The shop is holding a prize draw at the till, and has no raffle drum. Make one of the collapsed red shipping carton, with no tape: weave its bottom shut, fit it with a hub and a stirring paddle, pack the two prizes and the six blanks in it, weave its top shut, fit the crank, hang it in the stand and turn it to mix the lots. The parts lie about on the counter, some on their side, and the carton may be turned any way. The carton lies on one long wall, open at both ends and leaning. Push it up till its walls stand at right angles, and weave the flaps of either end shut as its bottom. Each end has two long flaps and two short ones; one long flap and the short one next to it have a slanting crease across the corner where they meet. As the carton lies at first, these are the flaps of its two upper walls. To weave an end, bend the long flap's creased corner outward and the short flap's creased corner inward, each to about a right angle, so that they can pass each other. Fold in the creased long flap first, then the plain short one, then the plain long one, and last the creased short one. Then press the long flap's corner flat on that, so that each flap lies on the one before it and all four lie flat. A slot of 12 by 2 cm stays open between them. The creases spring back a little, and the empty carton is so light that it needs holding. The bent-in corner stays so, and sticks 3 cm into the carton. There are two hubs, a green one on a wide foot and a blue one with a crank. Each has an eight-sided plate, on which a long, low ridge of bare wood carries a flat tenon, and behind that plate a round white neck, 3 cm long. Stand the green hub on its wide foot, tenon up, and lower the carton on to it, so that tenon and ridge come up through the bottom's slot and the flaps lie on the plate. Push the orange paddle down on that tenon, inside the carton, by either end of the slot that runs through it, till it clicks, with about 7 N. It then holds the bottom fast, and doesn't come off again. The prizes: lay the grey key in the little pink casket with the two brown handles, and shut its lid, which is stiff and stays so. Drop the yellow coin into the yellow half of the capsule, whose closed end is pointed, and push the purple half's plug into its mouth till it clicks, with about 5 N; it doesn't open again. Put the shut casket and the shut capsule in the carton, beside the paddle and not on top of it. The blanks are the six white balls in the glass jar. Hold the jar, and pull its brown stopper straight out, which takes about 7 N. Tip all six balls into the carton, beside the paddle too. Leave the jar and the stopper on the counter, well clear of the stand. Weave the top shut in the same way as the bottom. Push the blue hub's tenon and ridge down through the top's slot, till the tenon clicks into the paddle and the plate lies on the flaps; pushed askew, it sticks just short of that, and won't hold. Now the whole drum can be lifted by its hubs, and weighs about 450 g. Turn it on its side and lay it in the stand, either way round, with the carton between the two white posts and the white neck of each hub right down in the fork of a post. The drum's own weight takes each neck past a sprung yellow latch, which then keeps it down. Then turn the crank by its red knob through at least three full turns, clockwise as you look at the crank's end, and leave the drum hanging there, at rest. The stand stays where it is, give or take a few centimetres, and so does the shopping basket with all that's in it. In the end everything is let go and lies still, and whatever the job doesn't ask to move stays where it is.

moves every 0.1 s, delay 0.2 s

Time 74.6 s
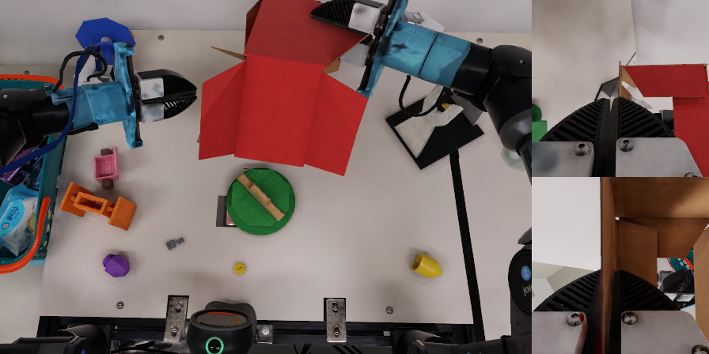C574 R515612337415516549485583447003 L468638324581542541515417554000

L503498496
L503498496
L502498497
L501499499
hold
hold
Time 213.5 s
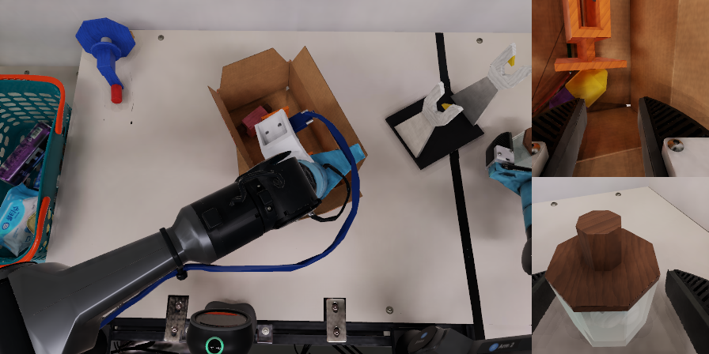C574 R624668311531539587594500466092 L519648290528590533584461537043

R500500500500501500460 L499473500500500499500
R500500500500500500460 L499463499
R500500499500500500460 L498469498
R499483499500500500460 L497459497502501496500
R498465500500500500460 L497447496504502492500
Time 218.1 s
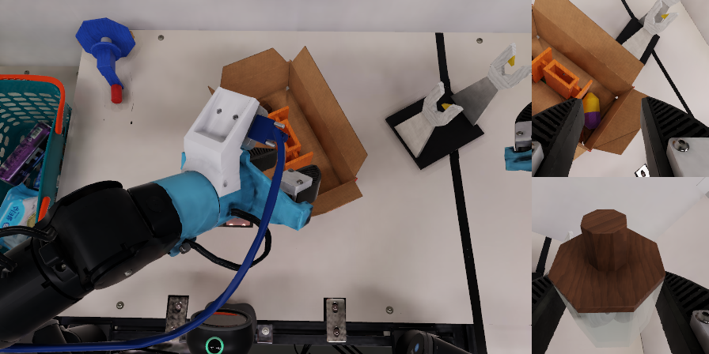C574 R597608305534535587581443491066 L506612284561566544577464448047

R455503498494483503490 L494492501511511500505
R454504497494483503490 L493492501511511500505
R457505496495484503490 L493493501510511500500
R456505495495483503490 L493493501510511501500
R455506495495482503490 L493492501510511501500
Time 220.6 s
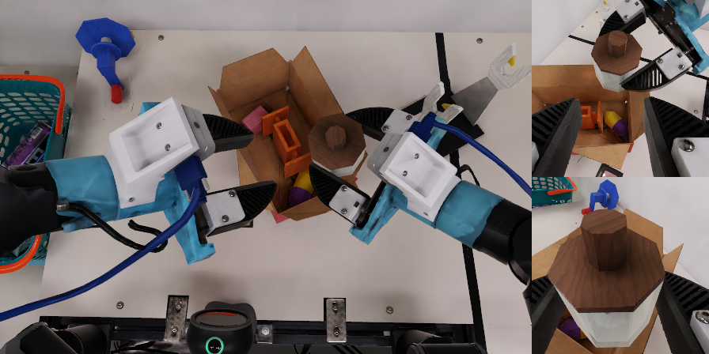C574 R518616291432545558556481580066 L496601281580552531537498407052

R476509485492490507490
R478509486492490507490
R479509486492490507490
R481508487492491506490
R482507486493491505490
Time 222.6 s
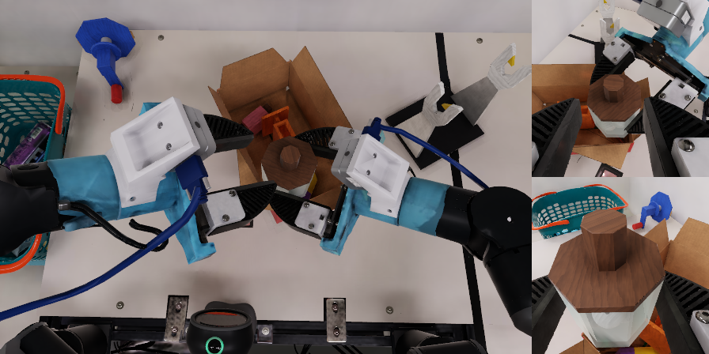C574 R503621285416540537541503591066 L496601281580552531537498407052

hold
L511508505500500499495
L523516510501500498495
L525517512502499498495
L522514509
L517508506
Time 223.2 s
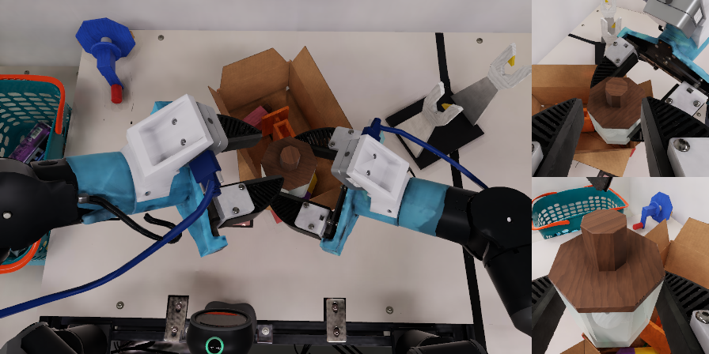C574 R503621285416540537541503591066 L500604283580551531538497407047

L515504505
L511502502
L506500500
L504497499
L503497499
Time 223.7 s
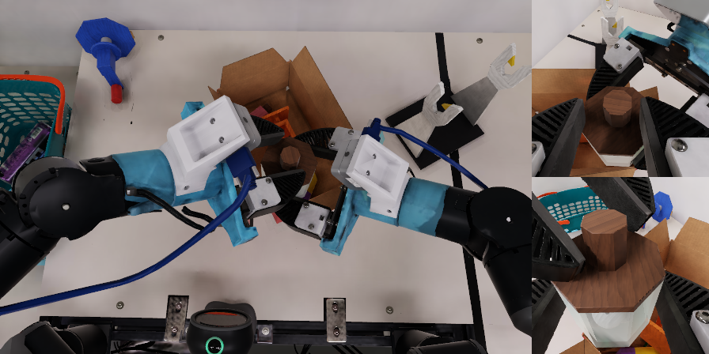C574 R503621285416540536541503591066 L505609286580551532538498408046

L503497499501501500460
L503497499501501500460
L502498498500501500469
L500497501501500500480
L500497501501500500480
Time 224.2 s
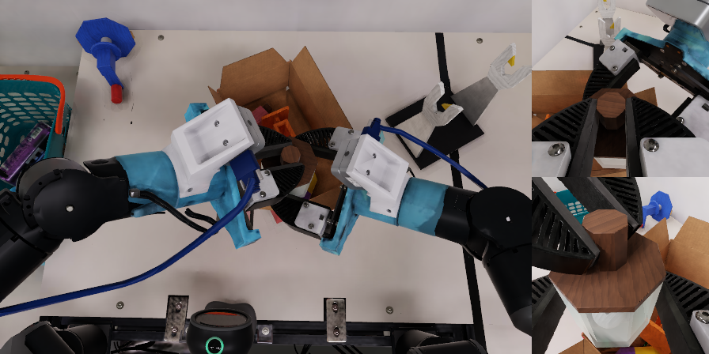C574 R503621285416540537541503591066 L506609285580551531537498407022

L500498501501500500480
R500501499500499499490 L500494502501500499490
R501504499 L500489502501499498490
R501503499 L500486502502499497490
R500503498 L499482502502499497490
R499501498 L499477502502499497490
R499499498 L500471501501499497490
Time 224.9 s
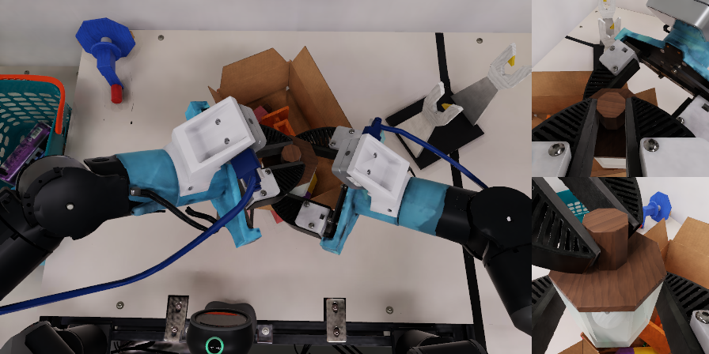C574 R503621285416540537541503591066 L506609286580551531537499407022

R500501498 L500474501502499497490
R501504498 L500472501502499497490
R501507498 L500471500502499496490
R501509498 L500470500502499496490
R501509497 L500473500502499496490
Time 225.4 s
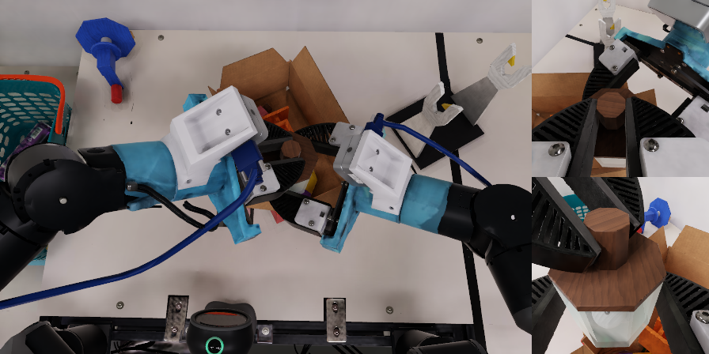C574 R503618286415538537541502591066 L506605286579553530537498407022

R501508498 L499483498
R501505499 L498490496
R501503500 L498491495
L498491496
L499494496
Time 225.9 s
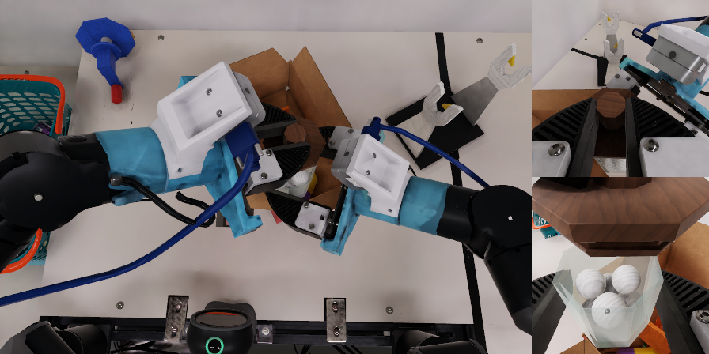C574 R503620285416540536540502592066 L507596287581549533538499408022

L499498496
L499501497
L499502497
L499502497
L500501497
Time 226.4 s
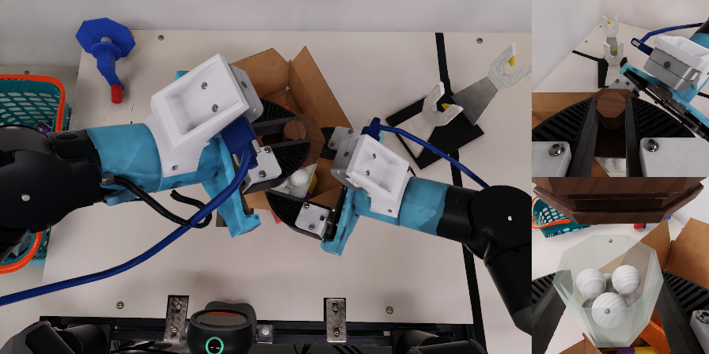C574 R503620285416540536540502592066 L506594287581549533538499408022

L500501497
L500501498
hold
hold
hold
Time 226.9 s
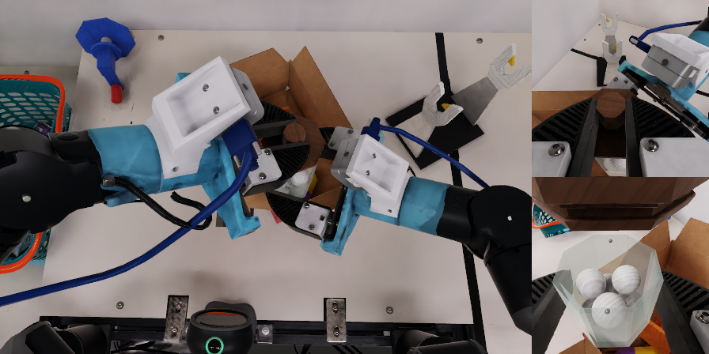C574 R503621285416540536540502592066 L506595286581550532538499407022

L493506511499495501490
L486513523498488501490
L482516529498486501490
L479518536499483500490
L477517539500481499490
L478515537500482499490
R500496504497505502490 L475515537500482499490
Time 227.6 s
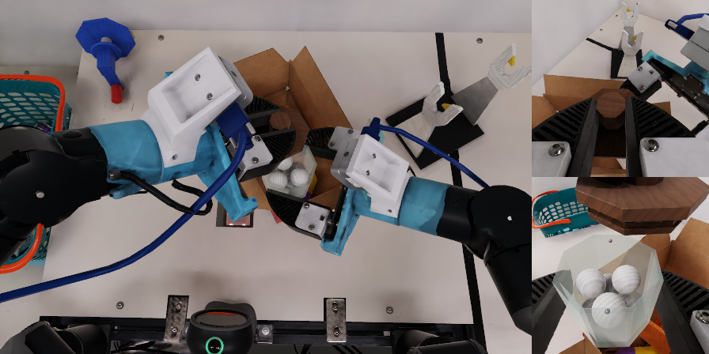C574 R503621285416540536540502592066 L502600293575552541549497413022

R500492507494510502490 L473515537501482499490
R500490508492513503490 L473516537501482499490
R500486509493514503490 L471517536502482499490
R501483509494514502490 L469517536503482498490
R501481510495514502490 L468517535503483498490
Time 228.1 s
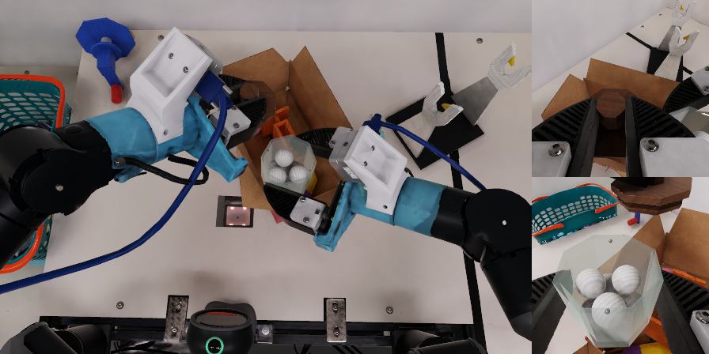C574 R503621287419542540549512586066 L492606306564552557568496427022

R502481510495514502490 L466516534504483498490
R502481510495514503490 L465515533505484498490
R503481511496514503490 L465515533506484498490
R503480511496514503490 L463516531507485499490
R503480510497514502490 L462516528507486498490
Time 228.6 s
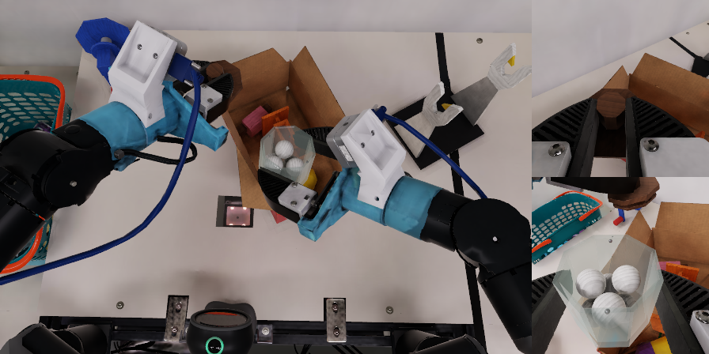C574 R503618289426546549563524574066 L480614318550550571583497444022

R503480510498513502490 L461516526508487498490
R504480510498513503490 L462518522508489498490
R504480510499513503490 L462521519508492498490
R503479510499512503490 L463522516508493498490
R503479510500512503490 L466526508507498498490
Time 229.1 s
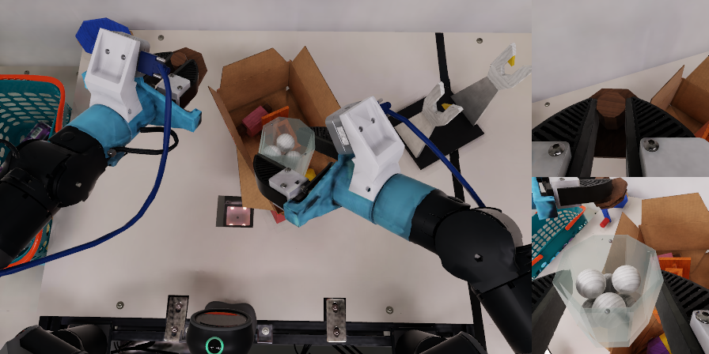C574 R503616291434551555574533559066 L465622327537543582591499459022

R503479511500512503490 L472529501505502498490
R503480511500511503490 L477531495504505498490
R502481511500511503490 L482533489502507499490
R501482510499511503490 L486534484500508500490
R500484509498511503490 L488535480498509500490
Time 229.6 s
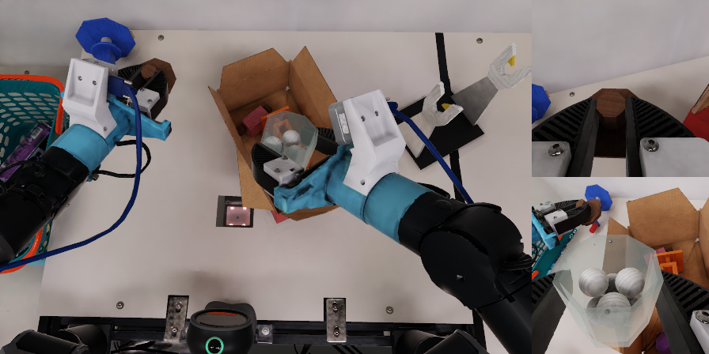C574 R503614292441555560581539544066 L451634329534537586593501463022

R501486508500508502490 L494524485499507500490
R501486508500508502490 L495523482498507500490
R500486507499509502490 L494526479497508501490
R500486508498511503490 L493532474496510502490
R501486508500508502490 L496525480496508501490
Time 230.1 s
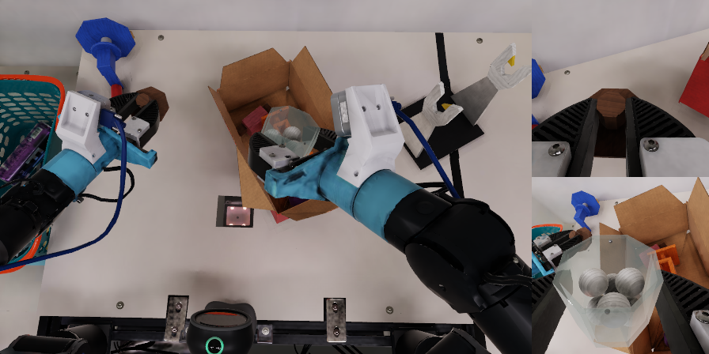C574 R503613293448559562585544530066 L446646322541540582589501454022

R501487507500509502490 L497524478496508501490
R500488506499510503490 L495526475496509502490
R500488506497512504490 L494530471496510503490
R500491506495515504490 L495535475497509503490
R500493505493517504490 L498536481498507502490
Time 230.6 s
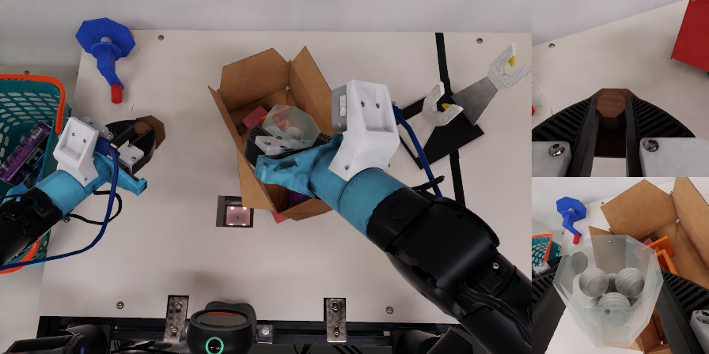C574 R503613294456563564587548513066 L443656314548547574583501445022

R501498502492519504490 L500531489500504500490
R502501501491520504490 L500525494
R503508497491520503490 L500513499
R503512495491520504490 L499504500
R502518491491520505490 L498504498
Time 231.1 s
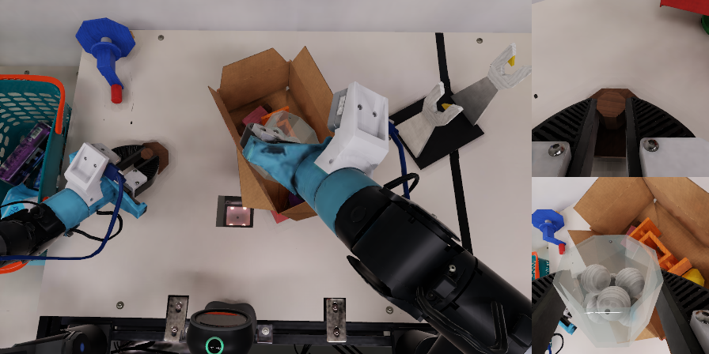C574 R504617292469572562584551482066 L442669308553550569578503438022

R502522489491519505490 L498505496
R502516494491516508490 L499505496499499500524
R502510499490514511490 L499505497499499500524
R501501504491511513490 L493498489498499500519
R500497506493509513490 L489493483
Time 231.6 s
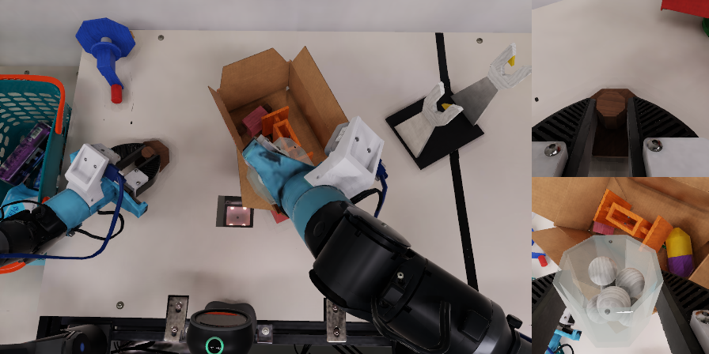C574 R504626287479581555572551452066 L442669309553548570579503439033

R498493507495506512490 L489490481
R497491508498504510490 L491489484
R497490508500502508490 L493490487
R497488509502501507490 L494491489
R498488509503501506490 L496492491
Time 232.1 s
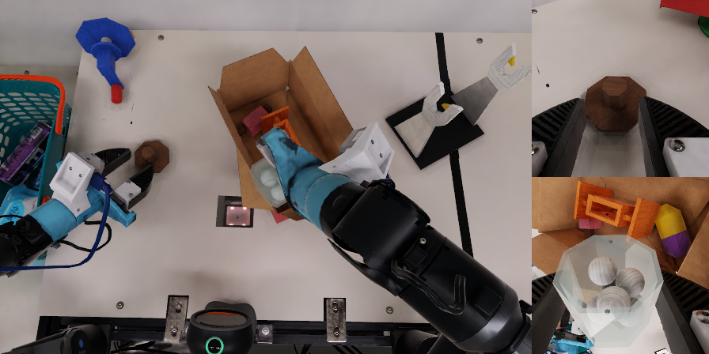C574 R505629286474585546557552436066 L438667303552549570580502439044

R498488508503501505490 L497492492
R498488508503500505490 L497492492
R499488508503500505490 L497492492
R499488508504500504490 L499494495
R499487509502502507490 L501495497
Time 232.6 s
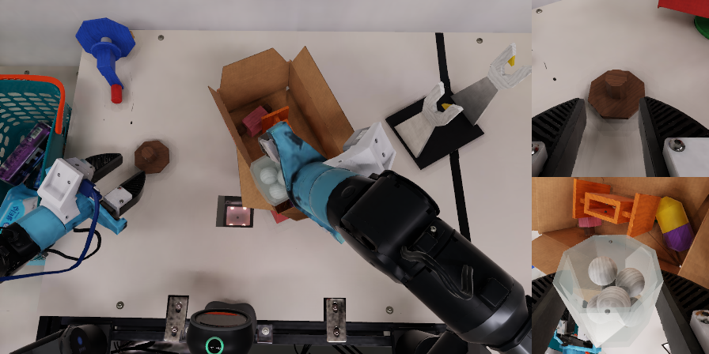C574 R504629286471585543553552433066 L435664300552550570580502440044

R499487509500504511490 L502495498
R499487509501503509490 L502495499
R499488507503501506490 L503495499
R500489506504500503490 L503495499
R501489507505500502490 L502496500
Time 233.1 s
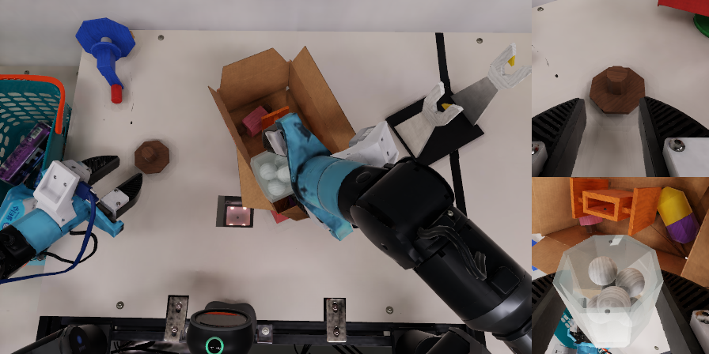C574 R504628287466585541545553428066 L434664299551550569580502440044

R500489506505500502490 L502498500
R500489506505499502490
R501490506505499501490
R501493504503500501490
R500496502
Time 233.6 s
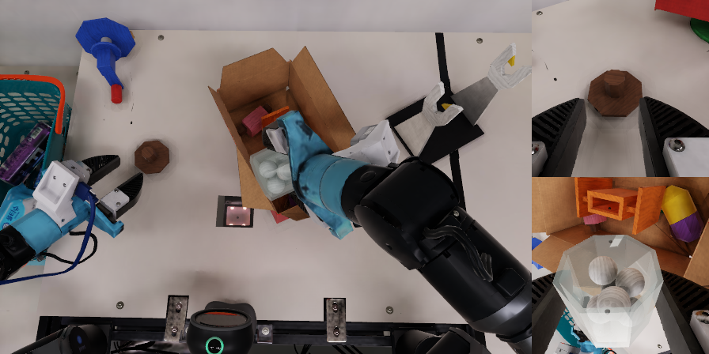C574 R504627288464583542544555429066 L435663299552549569579502439044

R500498502
R500498502
hold
R501499502498502504490
R501498502495504509490
R501498502493505512490
R499499499492505514490
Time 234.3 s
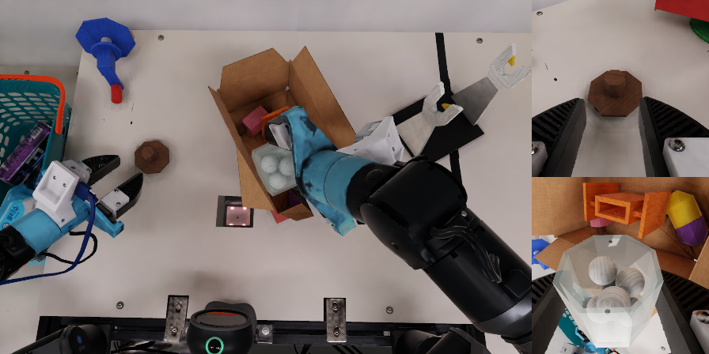C574 R505626290463582544542557429066 L435663299552549569579502439044

R499502498491505514490
R500503498491505515490
R500503498491505515490
R500502498491505515490
R499501498491505515490
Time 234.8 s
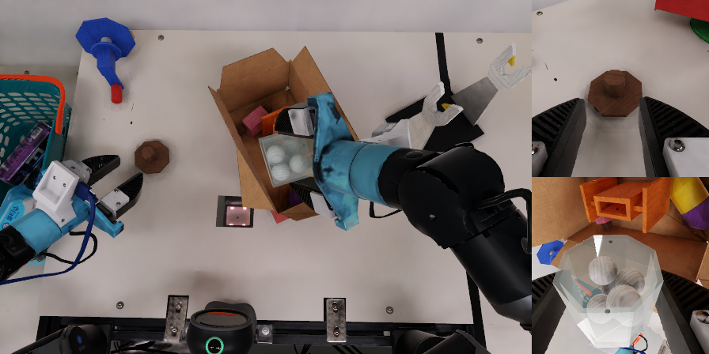C574 R506625291452578540524556421066 L435663299552549569579502439044

R500500498492504516490
R500500498492504516490
R500500497492504517490
R499500496492504517490
R499501495492503517490
